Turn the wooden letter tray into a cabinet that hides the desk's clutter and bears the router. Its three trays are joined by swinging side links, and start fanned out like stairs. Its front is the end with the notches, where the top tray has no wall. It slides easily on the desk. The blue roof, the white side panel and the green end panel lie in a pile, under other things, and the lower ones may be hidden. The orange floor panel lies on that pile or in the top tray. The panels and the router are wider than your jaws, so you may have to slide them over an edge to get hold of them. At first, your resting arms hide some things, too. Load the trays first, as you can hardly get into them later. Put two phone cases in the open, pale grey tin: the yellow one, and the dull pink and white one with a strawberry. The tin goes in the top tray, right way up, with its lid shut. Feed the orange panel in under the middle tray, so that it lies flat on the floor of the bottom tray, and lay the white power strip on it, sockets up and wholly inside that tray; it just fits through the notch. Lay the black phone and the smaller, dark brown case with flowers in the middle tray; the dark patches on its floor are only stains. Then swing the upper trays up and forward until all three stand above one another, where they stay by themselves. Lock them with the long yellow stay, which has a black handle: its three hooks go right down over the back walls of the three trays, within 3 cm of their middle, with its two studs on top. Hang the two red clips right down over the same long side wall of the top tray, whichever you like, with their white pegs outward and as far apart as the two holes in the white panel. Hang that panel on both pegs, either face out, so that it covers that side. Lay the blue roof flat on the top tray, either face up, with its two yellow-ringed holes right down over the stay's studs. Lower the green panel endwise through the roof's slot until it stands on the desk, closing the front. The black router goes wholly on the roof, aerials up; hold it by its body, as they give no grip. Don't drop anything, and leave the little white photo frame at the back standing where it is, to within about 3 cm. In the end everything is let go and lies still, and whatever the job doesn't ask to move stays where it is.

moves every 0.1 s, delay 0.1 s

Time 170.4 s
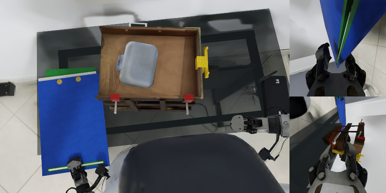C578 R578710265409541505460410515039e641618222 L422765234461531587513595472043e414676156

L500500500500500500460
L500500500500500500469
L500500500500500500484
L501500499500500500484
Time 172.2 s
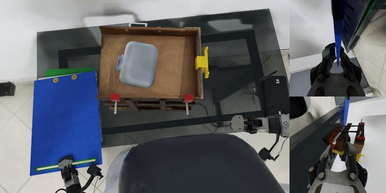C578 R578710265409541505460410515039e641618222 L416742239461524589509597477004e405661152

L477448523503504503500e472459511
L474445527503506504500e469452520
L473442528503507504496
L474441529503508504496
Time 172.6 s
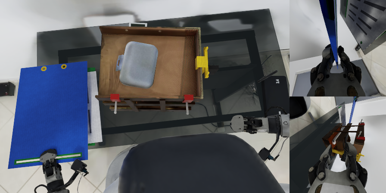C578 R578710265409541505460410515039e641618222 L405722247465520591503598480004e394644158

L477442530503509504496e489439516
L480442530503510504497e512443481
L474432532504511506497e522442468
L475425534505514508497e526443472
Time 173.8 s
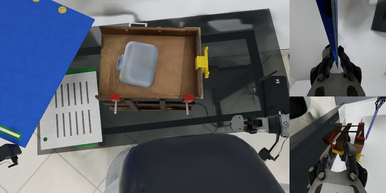C578 R578710265409541505460410515039e641618222 L391654277517502599489599499004e401604154

L531483522504523498497
L537493523503523498497
L540497525503522499497
L546504528501523499497
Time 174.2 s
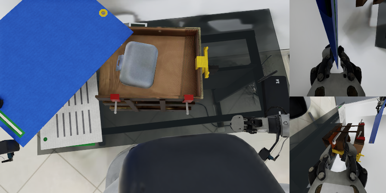C578 R578710265409541505460410515039e641618222 L405649285547498588493600506004e393611162

L549508530500523499497
L551513533500523499497
L551517536500522500497
L550521539499522500497
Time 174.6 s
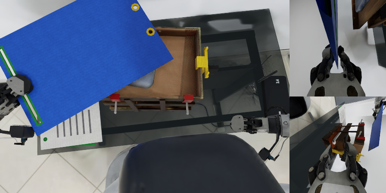C578 R578710265409541505460410515039e641618222 L425655297573498569497600506004e383622181

L548522541498521499497
L542525545498520498497
L536527547498519498497
L525522539498514498497
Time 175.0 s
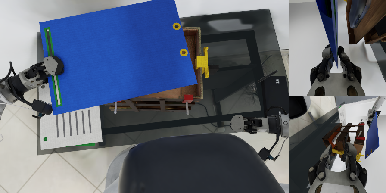C578 R578710265409541505460410515039e641618222 L443666312590499543500600502004e381637208

L517515528499509499497
L517512515500506499496
L523513507501505499497
L524513501501505500497
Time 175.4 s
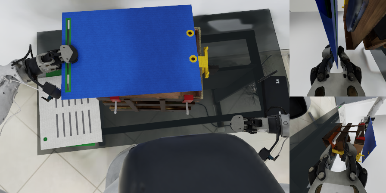C578 R578710265409541505460410515039e641618222 L451673321595498531502600500004e388646227

L522513499500505500497
L513506499
L505503500
L501500500
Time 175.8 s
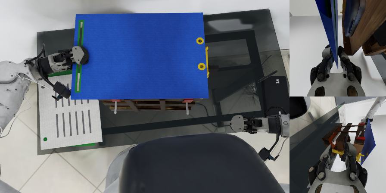C578 R578710265409541505460410515039e641618222 L457677321596498527502600500004e391649231

hold
hold
hold
hold
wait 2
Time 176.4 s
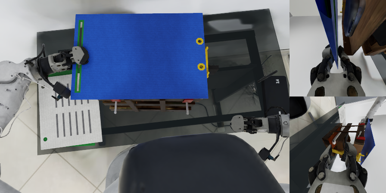C578 R578710265409541505460410515039e641618222 L457677321596498526502600500004e391649231

hold
L506502497
L512503494
L515504491500502500497
L515505491
L510505496
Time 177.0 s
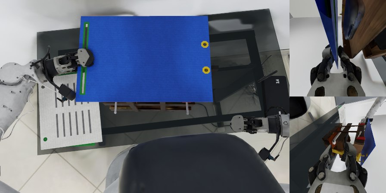C578 R578710265409541505460410515039e641618222 L462678319597498526502600501004e391649230

L505505499
L501505503
L501506504
L501506503
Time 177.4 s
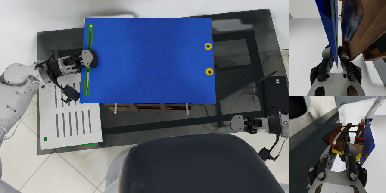C578 R578710265409541505460410515039e641618222 L465679319597498525502600501004e391650231

L502506502
L501506502
L501506502
L501506502
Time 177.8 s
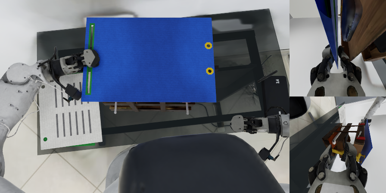C578 R578710265409541505460410515039e641618222 L465681320597498525502600501004e393651232

L501507502
L499509501
L498510499
L498511498
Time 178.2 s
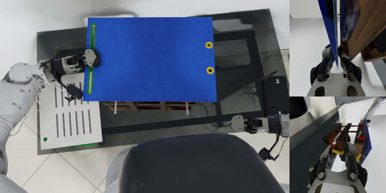C578 R578710265409541505460410515039e641618222 L466683321597497525503600501004e393652233

L498511499
L499508499
L499505499
L498504499
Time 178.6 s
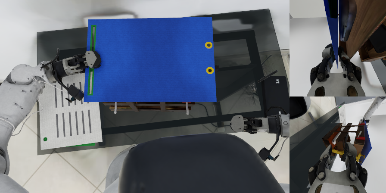C578 R578710265409541505460410515039e641618222 L466685321597497525503600501004e394653234

L498504499
L499504500
L499504500
L498503499
L498503499
L498503499
L498503499
L498503499
L498503499
L498503499
L499502500
hold
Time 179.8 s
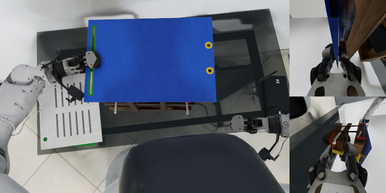C578 R578710265409541505460410515039e641618222 L466686321597497525503600501004e394653234

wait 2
L500498500
L500494500
L499493499
L499493498
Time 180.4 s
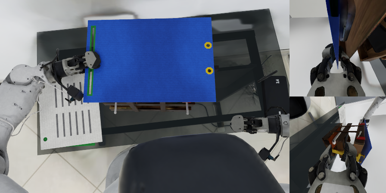C578 R578710265409541505460410515039e641618222 L465685320597498525502600500004e394653233

L499493498
L499492498
L501496499
L502499500
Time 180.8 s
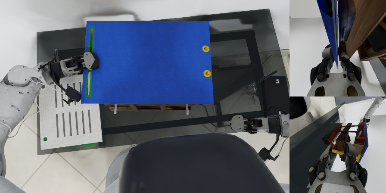C578 R578710265409541505460410515039e641618222 L464685319597499525501600500004e393652232

L501502501
L501504501
L501502501
hold
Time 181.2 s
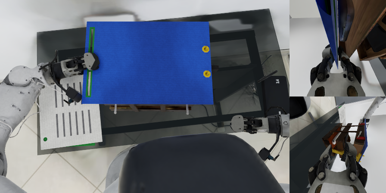C578 R578710265409541505460410515039e641618222 L464686319597498525502600500004e393652232

hold
hold
L501499500500500500519
L500499500500500500519
L500499500500500500514
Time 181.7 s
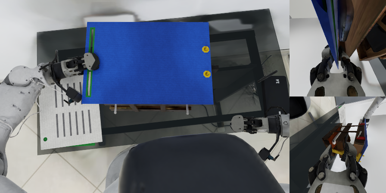C578 R578710265409541505460410515039e641618222 L464686319597498525502600500013e393652232

L500498501
L501498501
L501498501
L501498501
L501497501
L501497500
L501497500
L501497500
L502497501
L502497501
L502497500
L502497500
L502497500
L502497501
L502497501
L501498501
L501498501
L501498501
L501498501
L501498501
L501498501
L501498501
L501498501
L501498501
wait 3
L489499498
L477499495
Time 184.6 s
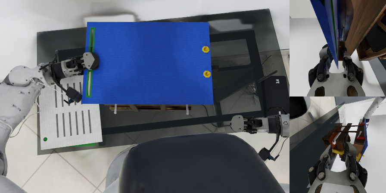C578 R578710265409541505460410515039e641618222 L464686319597498524502600500021e393652232

L468501494
L468502494
L466503494
L462503493
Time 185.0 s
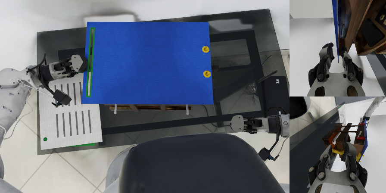C578 R578710265409541505460410515039e641618222 L453685316597498524502600500021e392652230

L466522503491494502500
L473541514483488503500
L483557522476484506500
L487563525473482507500
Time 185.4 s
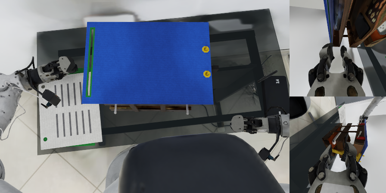C578 R578710265409541505460410515039e641618222 L441696320594505535500599485021e392653230

L489557525473481509500
L489552524473481511500
L490540522474482513500
L491532523475482514500
